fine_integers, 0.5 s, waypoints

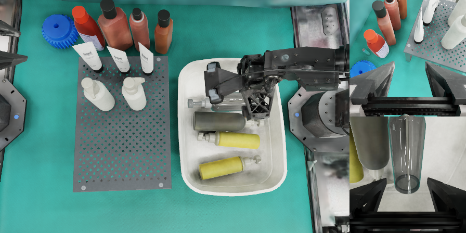R 42 -231 88, 1 -12 -99, 100 6 0, 65. L 80 261 278, 26 -68 -68, -93 -36 0, 46. Camera -127 -8 691, 18 -5 -98, 0 -100 5
4169,-23124,8844,20929,22143,-1247,6457,8028,26072,27790,20833,-14294,9071,4619

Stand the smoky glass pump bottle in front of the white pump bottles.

4210,-23900,4078,20924,22150,-1212,6540,8047,26081,27811,20830,-14299,9080,4652
